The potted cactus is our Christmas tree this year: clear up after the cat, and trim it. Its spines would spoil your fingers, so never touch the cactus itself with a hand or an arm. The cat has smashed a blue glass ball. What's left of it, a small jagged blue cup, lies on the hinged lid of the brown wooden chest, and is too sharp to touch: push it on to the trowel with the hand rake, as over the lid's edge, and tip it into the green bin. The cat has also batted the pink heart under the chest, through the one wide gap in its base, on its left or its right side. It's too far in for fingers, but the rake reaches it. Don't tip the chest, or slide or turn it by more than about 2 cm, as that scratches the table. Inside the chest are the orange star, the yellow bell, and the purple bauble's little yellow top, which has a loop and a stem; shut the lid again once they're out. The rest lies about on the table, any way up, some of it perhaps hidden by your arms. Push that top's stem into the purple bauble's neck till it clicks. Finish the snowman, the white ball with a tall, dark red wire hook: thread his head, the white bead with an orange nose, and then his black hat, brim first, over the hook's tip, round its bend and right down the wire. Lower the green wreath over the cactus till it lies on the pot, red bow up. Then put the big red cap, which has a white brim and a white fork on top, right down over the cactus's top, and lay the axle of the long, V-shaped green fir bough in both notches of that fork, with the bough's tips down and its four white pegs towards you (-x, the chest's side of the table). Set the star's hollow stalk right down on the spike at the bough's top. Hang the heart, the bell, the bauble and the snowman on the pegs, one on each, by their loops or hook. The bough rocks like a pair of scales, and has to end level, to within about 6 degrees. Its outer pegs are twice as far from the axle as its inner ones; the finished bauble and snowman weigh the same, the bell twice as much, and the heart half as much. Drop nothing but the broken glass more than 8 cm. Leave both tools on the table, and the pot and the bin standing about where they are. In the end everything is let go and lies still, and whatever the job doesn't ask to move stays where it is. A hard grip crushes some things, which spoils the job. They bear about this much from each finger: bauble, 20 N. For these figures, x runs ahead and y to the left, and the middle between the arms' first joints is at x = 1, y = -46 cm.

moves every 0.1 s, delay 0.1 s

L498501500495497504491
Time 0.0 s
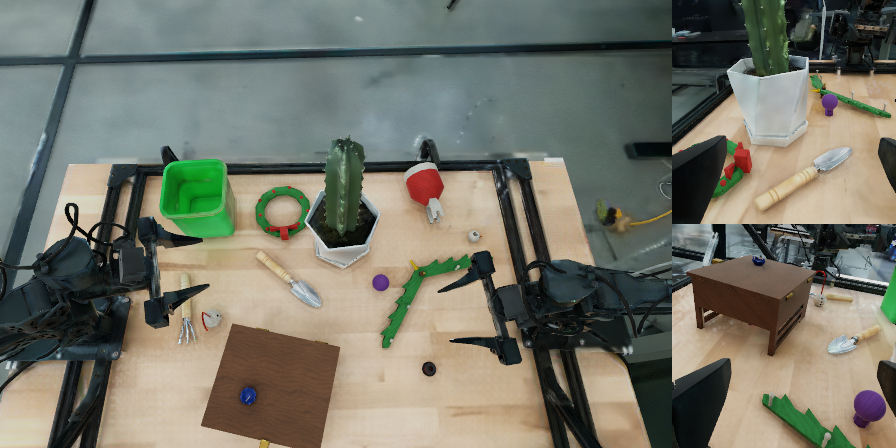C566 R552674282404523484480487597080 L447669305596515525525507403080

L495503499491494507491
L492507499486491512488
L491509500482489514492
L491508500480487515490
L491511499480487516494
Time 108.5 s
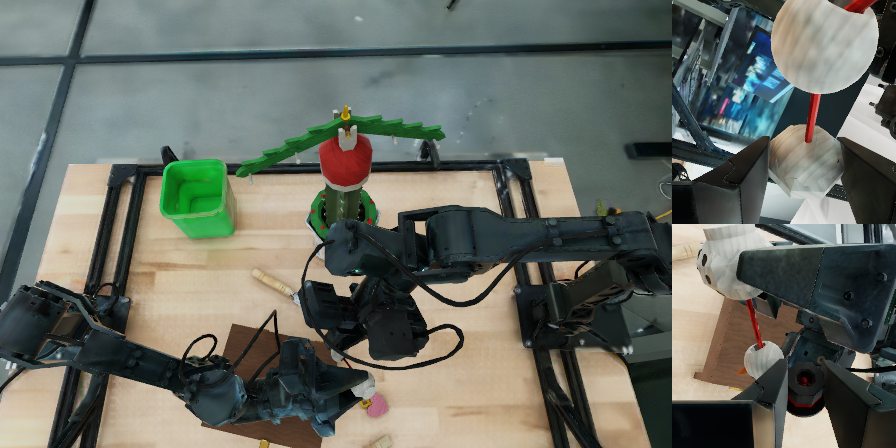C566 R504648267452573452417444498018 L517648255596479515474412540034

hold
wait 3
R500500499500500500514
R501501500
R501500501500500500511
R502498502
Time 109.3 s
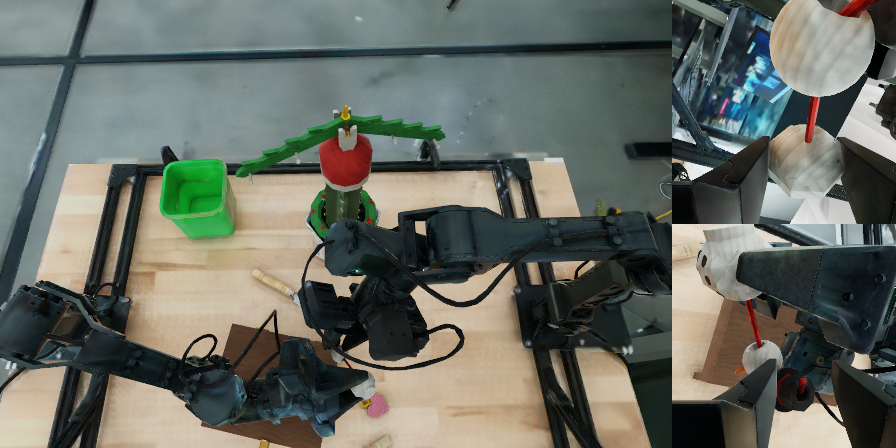C566 R504648267452573452417444498030 L517648255596479515474412540034

R505494503
R506491506
R511485509
R514480512
R514480512 L500500500506500505490
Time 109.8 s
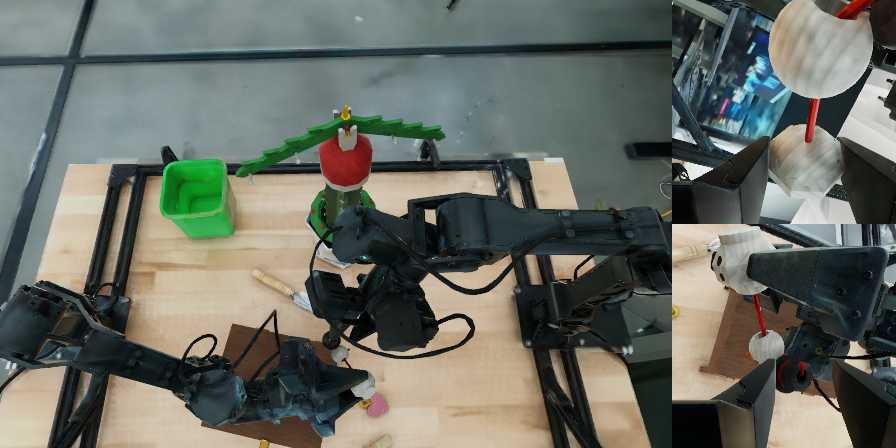C566 R507644270452573452417444498031 L517648255596479515474412540034

R511484510 L500500500513500508490
R506491505 L500501499519500512490
R502496501 L501500500522499514490
L501501501523499515490
L500499500523500514490
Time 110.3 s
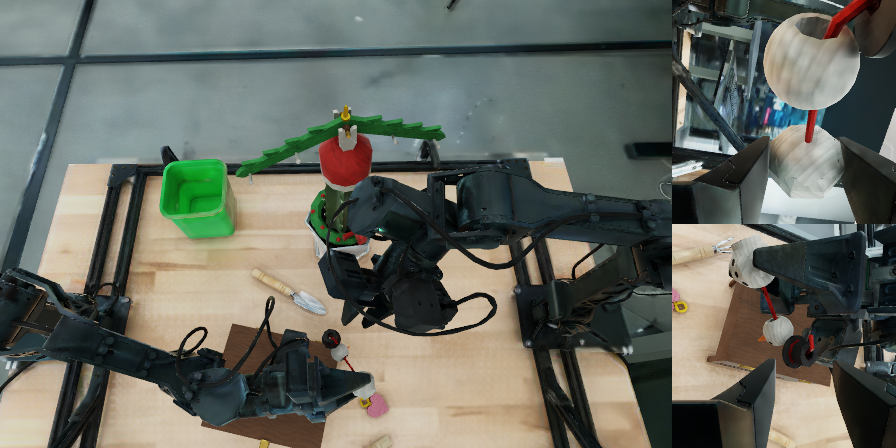C566 R511638273452573452417444498031 L517648255599494512492401515034

L500500500523500514490
L500499500523500514490
L500500500523499515490
L500500501523499515490
L500499500523499515490
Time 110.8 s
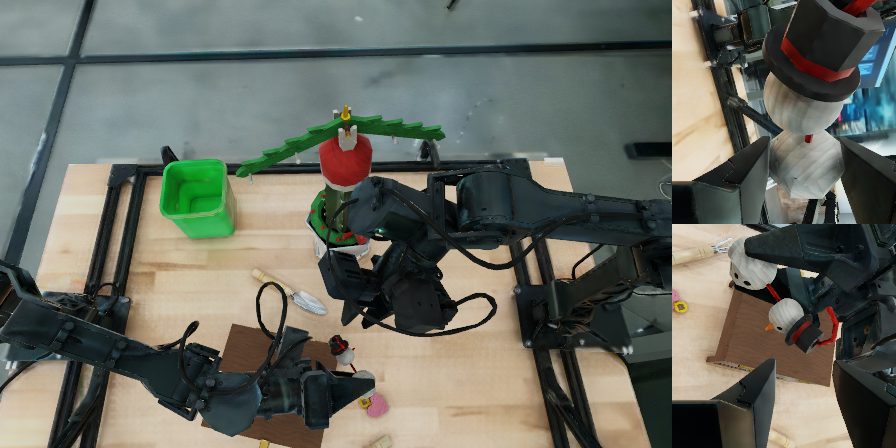C566 R511638273452573452417444498031 L517649255598517513519405476034

L500499500523500515490
L500500501523500515490
L500501500523500515490
L499501500522499514490
L499500501521499513490
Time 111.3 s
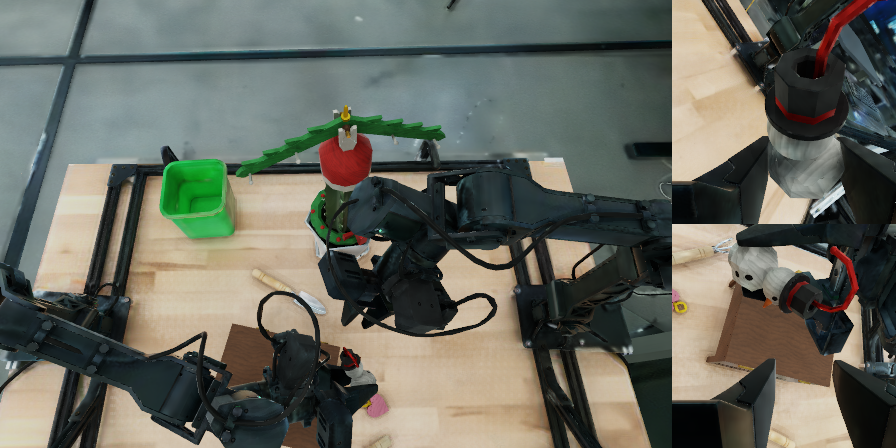C566 R511638273452573452417444498031 L517649255590536523542429443034

L499500501516500510490
L498500501512500508490
L489500509506496509490
L479500516502491510490
L467493528503485510490
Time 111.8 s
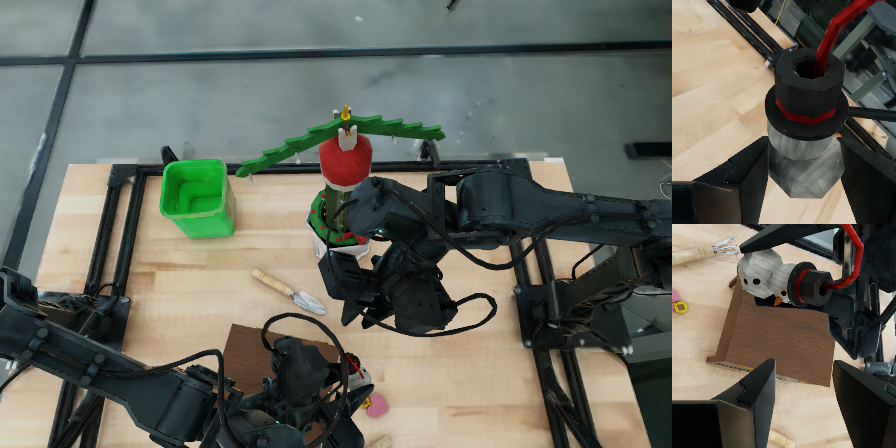C566 R511638273452573452417444498031 L514649257582546534556452432034

L460486536506480509490
L458480537510477501490
L460479534512476494490
L467484539508480493490
L472490546503484496490
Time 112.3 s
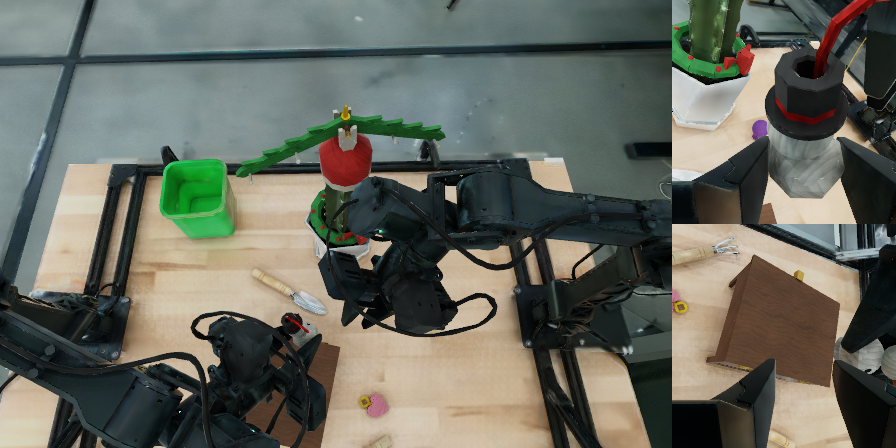C566 R511638273452573452417444498031 L494641273562543566578462451033

L479496556497490499490
L483499560493494502490
L486495551494491504490
L486489538496486505490
L486482526498480504490
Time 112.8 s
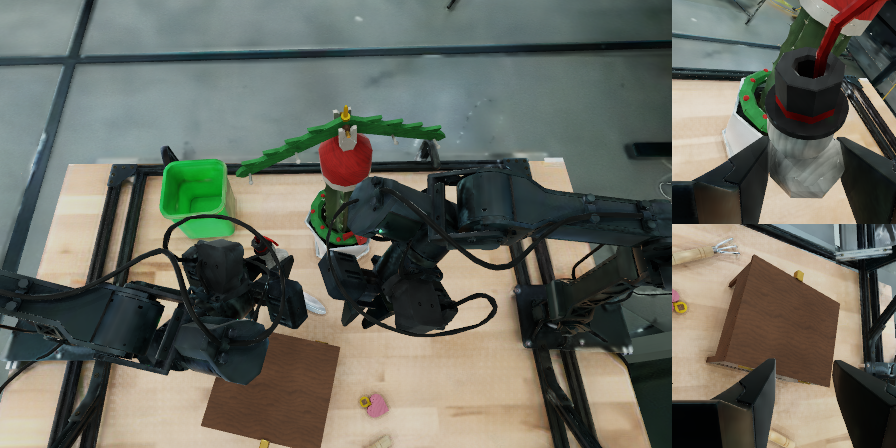C566 R511638273452573452417444498031 L484638299548548574587461469033

L486479524500476504490
L492483520502481503490
L497490519502488503490
L501496511501495502490
L501498504
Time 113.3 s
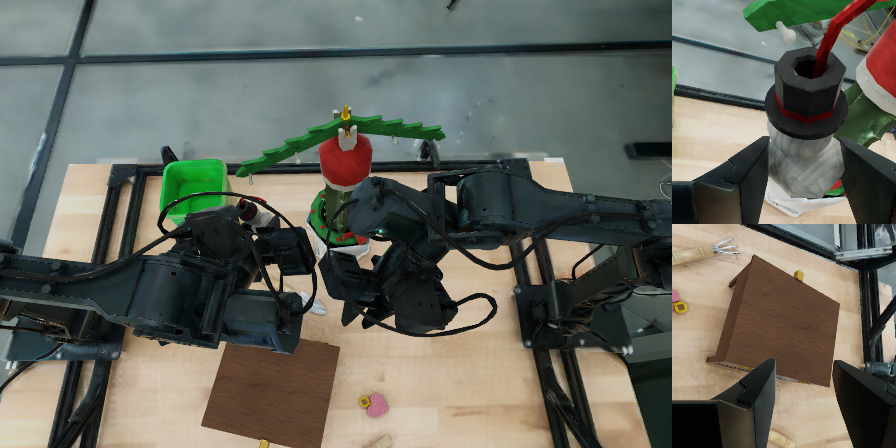C566 R511638273452573452417444498031 L479631309521550584594467496033

L500499500
hold
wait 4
L499509506500501500490
L497516512500502501490
L496520515500503501490
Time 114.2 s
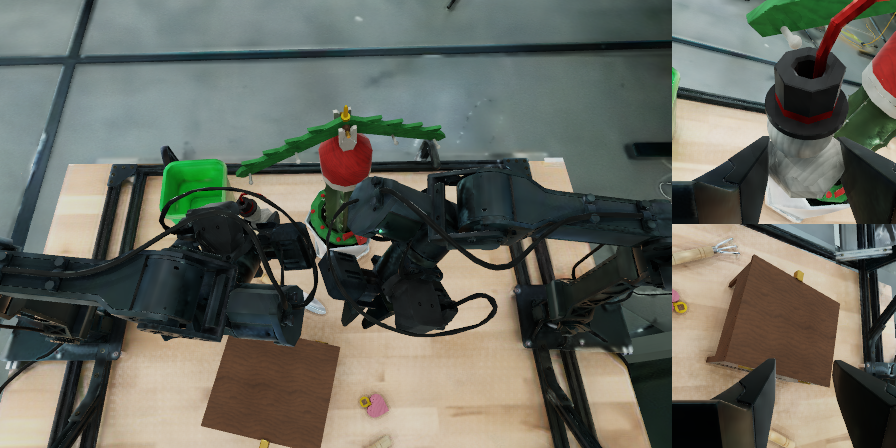C566 R511638273452573452417444498031 L479633311521549584594467496033

L496520515
L496515515
L497509514499501501490
L497504512
L497504513
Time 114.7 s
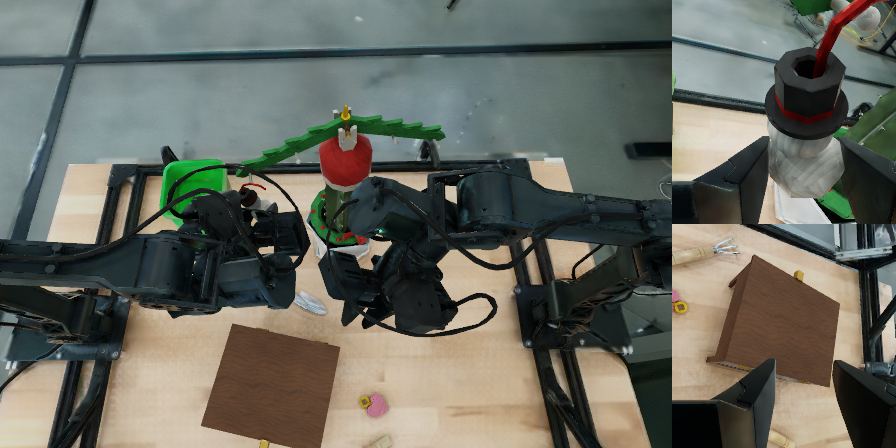C566 R511638273452573452417444498031 L477640319523550583594468494033

L497503511
L498503509
L499503506
L499506503
L501508502
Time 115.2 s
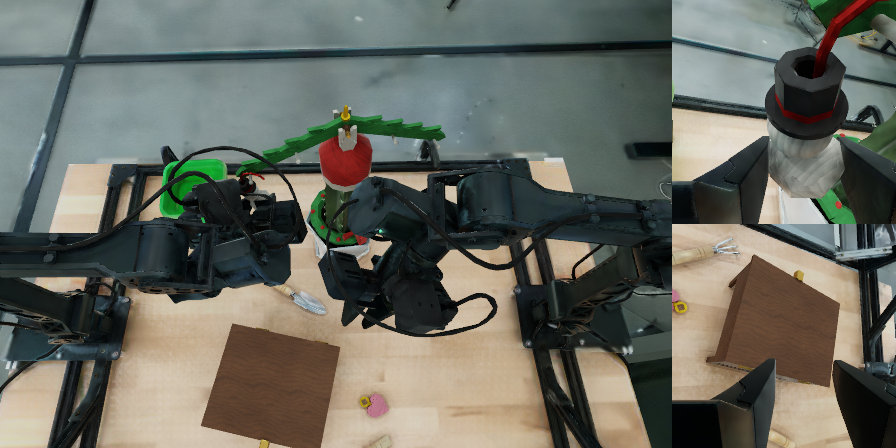C566 R511638273452573452417444498031 L476642323523550583595468494033

L502509501
L506512501
L509516501
L512519502
L515521503
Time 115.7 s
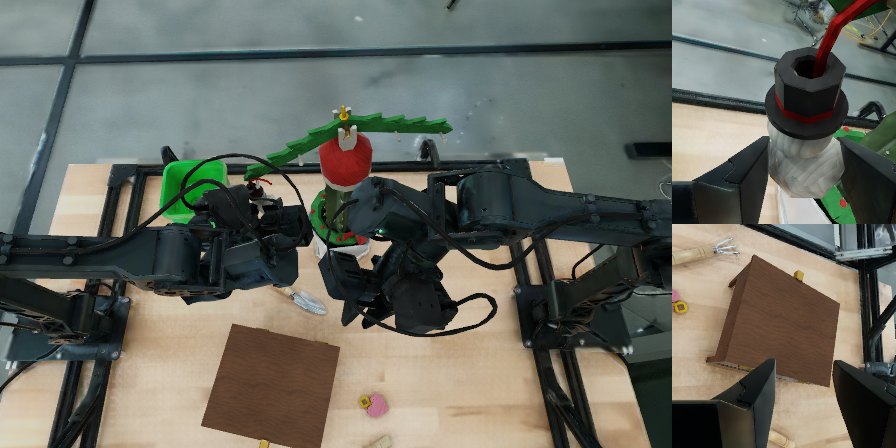C566 R511638273452573452417444498031 L478648324523550583594468494034

L516520503
L516517503
L514514503
L513512502
L508506501
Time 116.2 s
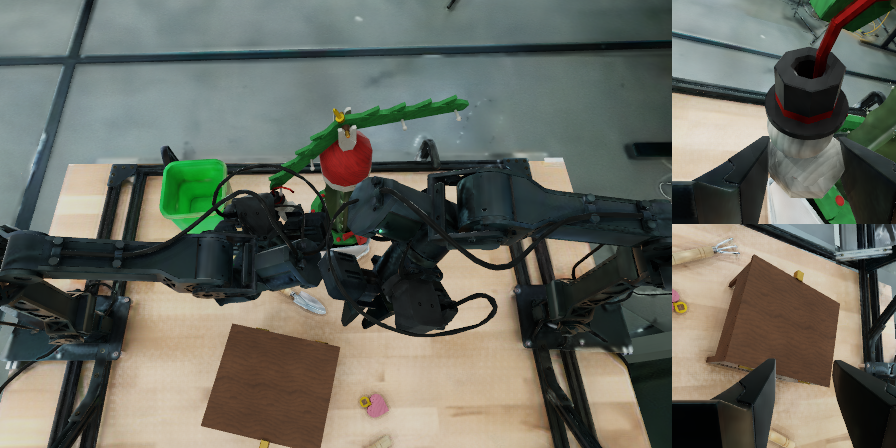C566 R511638273452573452417444498031 L485657326523551583595468494034

L503501501
hold
hold
hold
L500500499500500499514
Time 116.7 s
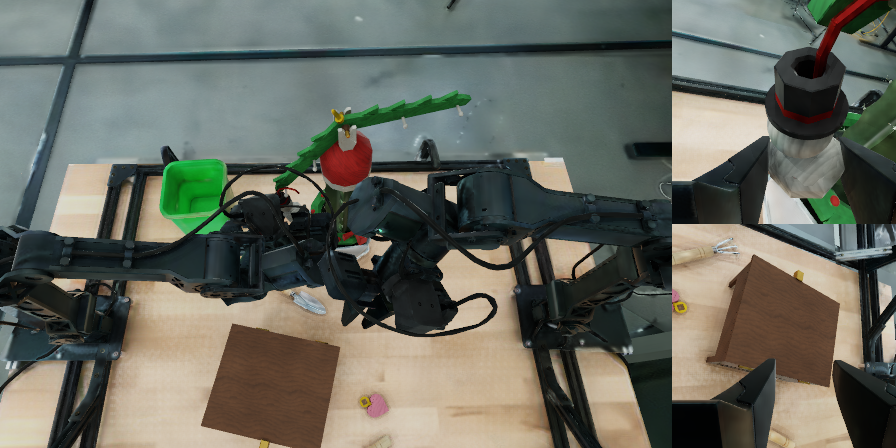C566 R511638273452573452417444498031 L487658326523551583594468494034

L499500499500500499505
L499499498500500500513
L500498496500500500507
L498494489500500500506
L497492482
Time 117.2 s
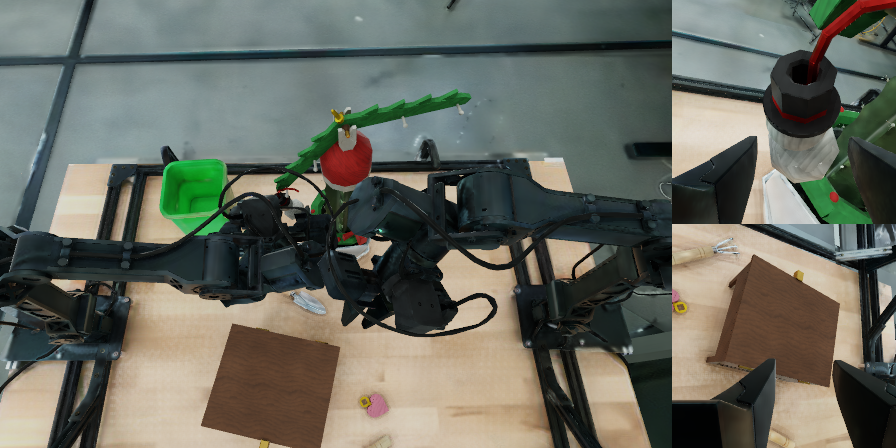C566 R511638273452573452417444498031 L487657325523551583595468493047

L496487473
L495483467
L491484463503504501500
L487487463506508504500
L482495464512514509500
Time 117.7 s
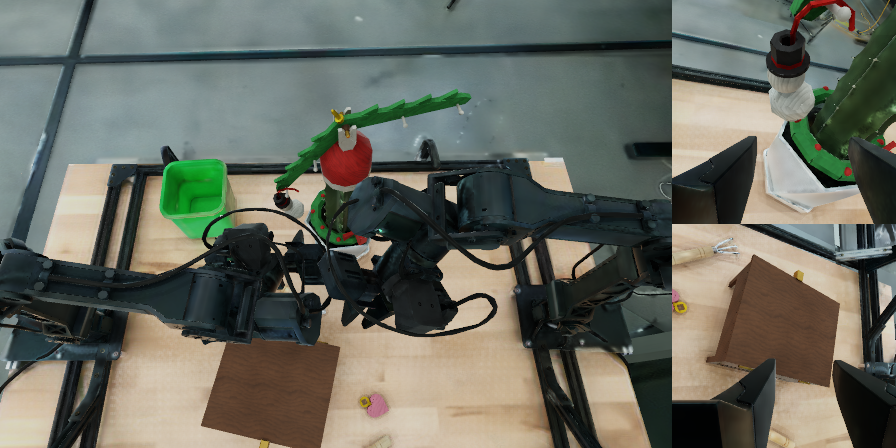C566 R511638273452573452417444498031 L484651309525549584595470490048

L478500464515519512500
L477504466517521513495
L477506468517521513495
L477508471517521513495
L478509472516521513500
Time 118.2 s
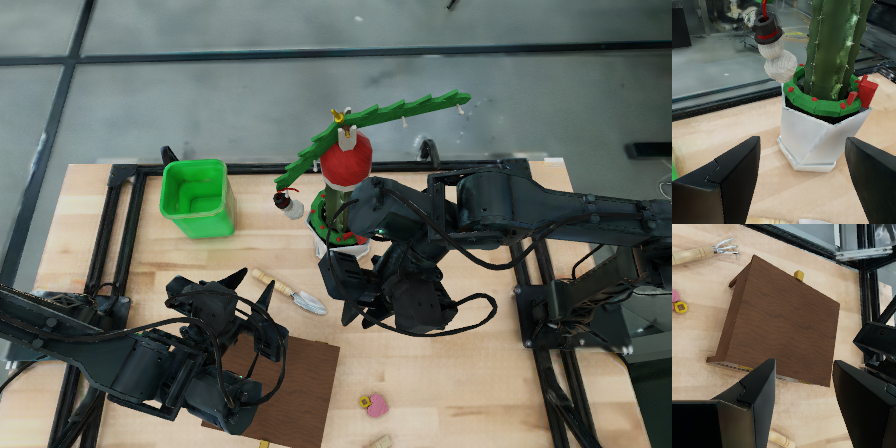C566 R511638273452573452417444498031 L474651292544535582588498453043

L478511472516521513500
L478512473516521513500
L478513474517521513500
L478513474517521512500
L478514474516521512495
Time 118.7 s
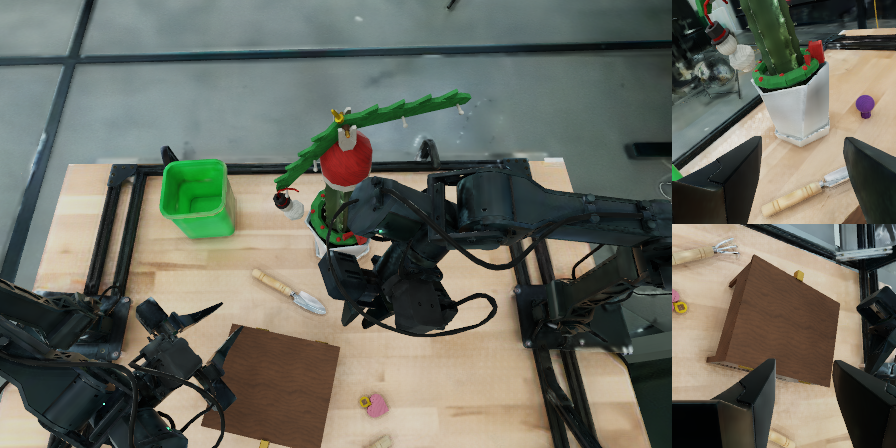C566 R511638273452573452417444498031 L464656277566527570562534429042

L479515474516521513495
L479518475516521513495
L479518475516522513500
L479520474516522513500
L479521474516521513500
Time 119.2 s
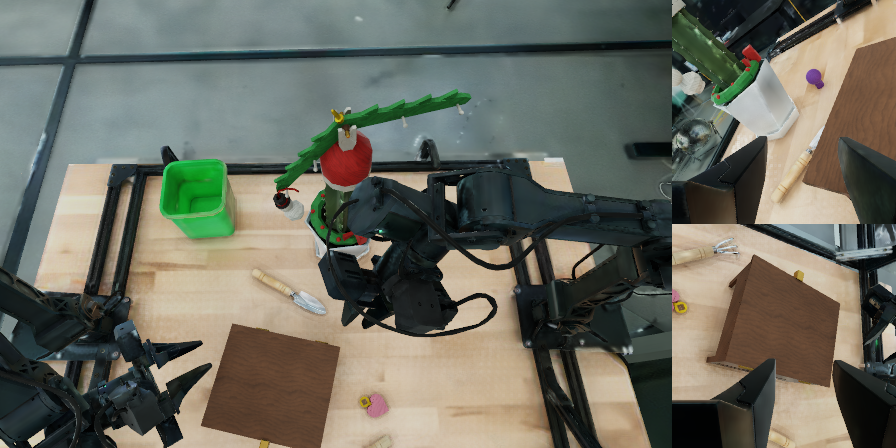C566 R511638273452573452417444498031 L453664264582529549521564426036

L479524475516521513500
L480526476517522513500
L483529477516520512500
L486530477514518511500
L494527483510513508500
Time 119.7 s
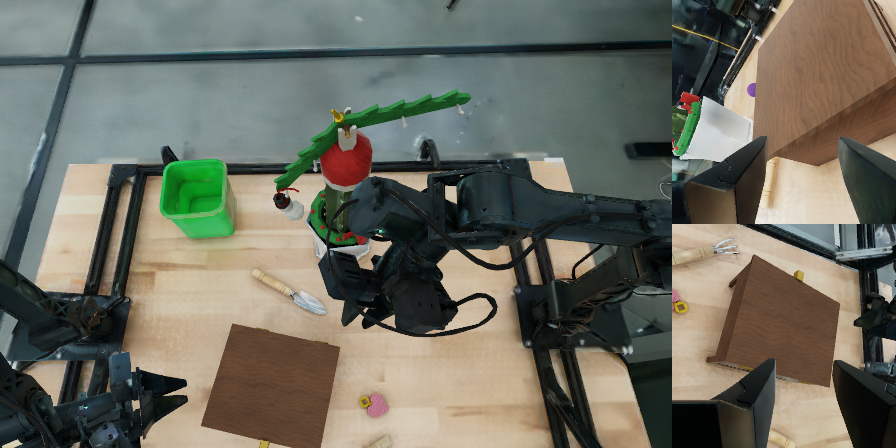C566 R511638273452573452417444498031 L444677251589539526480582446036

L501524489506509505500
L502514496503504502500
L501505499
hold
hold
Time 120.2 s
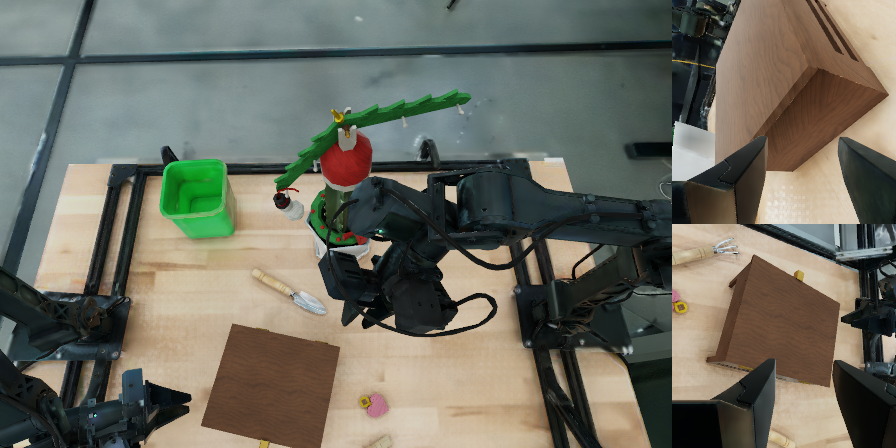C566 R511638273452573452417444498031 L444685247588543520469584455036

hold
hold
L511499503
L521498506
L523499506
L520500504
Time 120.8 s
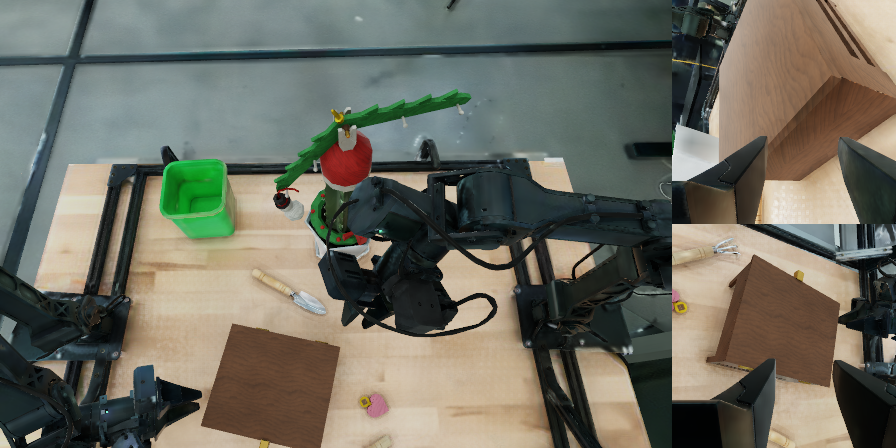C566 R511638273452573452417444498031 L449684249588543520469584455036

L518499503499500500494
L518500504500500500494
L510501502500500500494
L503501501
hold
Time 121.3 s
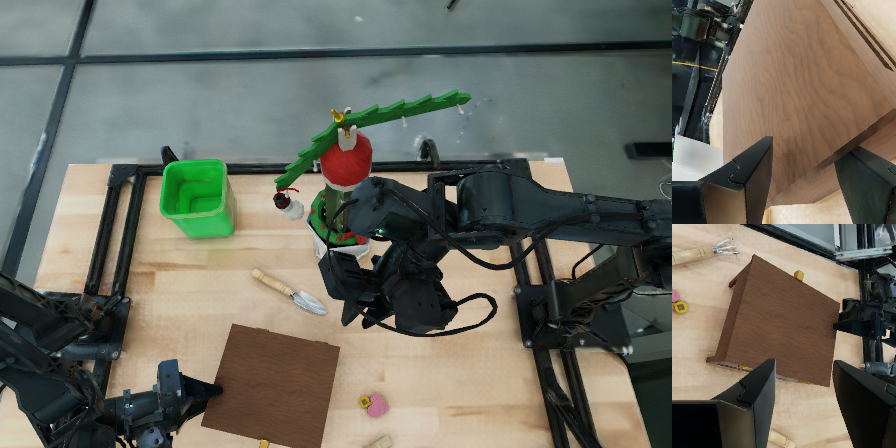C566 R511638273452573452417444498031 L457684251588543520469584455030

hold
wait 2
L500493500495499499500
L499487501491498498500
L500481503485496498495
L500478504483495498495
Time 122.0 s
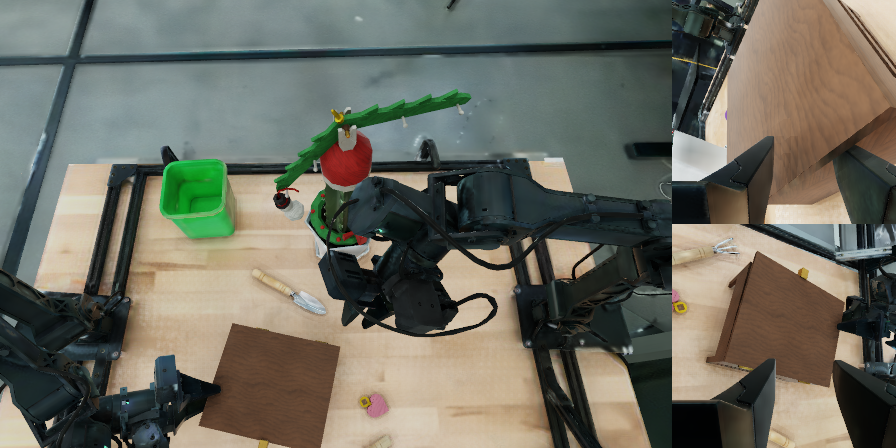C566 R511638273452573452417444498031 L456681251589543518472580448029

L501473509479493498494
L502470512477492498500
L503471516476490499495
L504472519477490500500
L506474522477490502500
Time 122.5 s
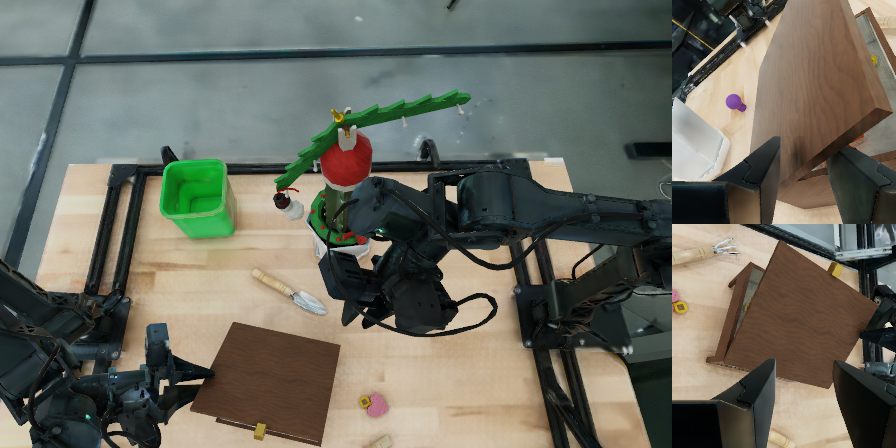C566 R511638273452573452417444498031 L457668257588545514484556419022

L507477524478489504500
L508481527479489506500
L508483528478489506500
L509487530479490508500
L508491532481491509500
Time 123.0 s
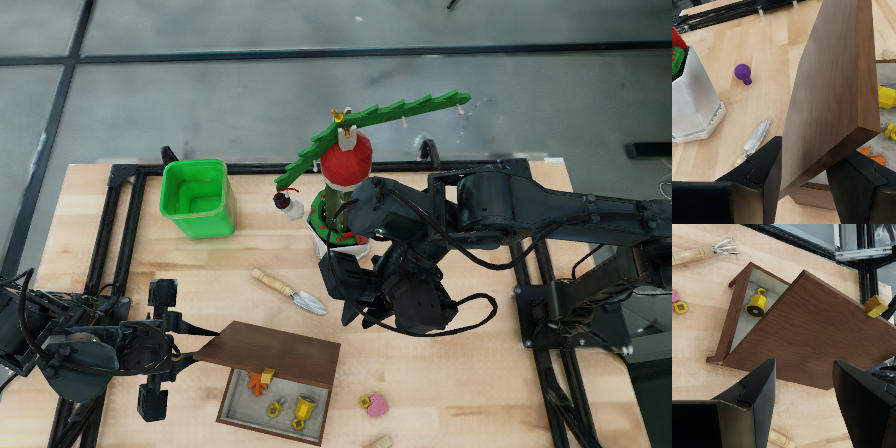C566 R511638273452573452417444498031 L460658270582557512500521402021

L508495530482492510500
L508499528483493511500
L507501522486495509500
L505502516490497507500
L504502512493499505500
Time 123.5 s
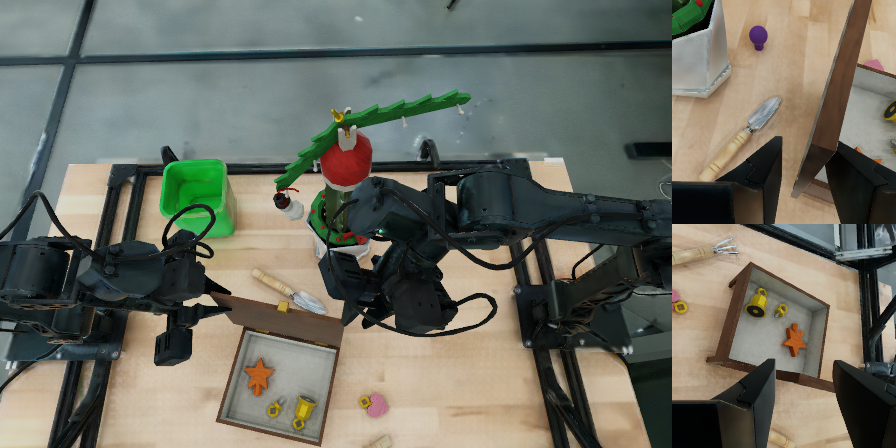C566 R511638273452573452417444498031 L463656284571570503513492401021

L503502511493499505500
L502502506496499503500
hold
hold
hold
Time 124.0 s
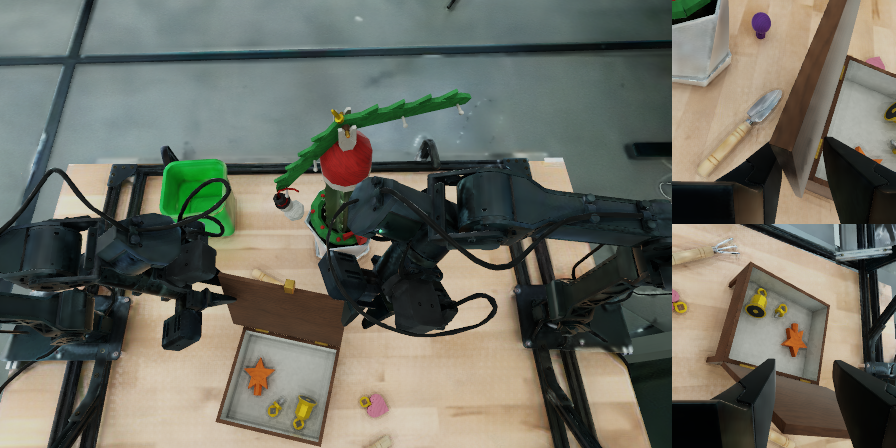C566 R511638273452573452417444498031 L464657288568574499514486402020

hold
L494496503500500501506
L489489506500500501506
L483480509500500500506
L478474511
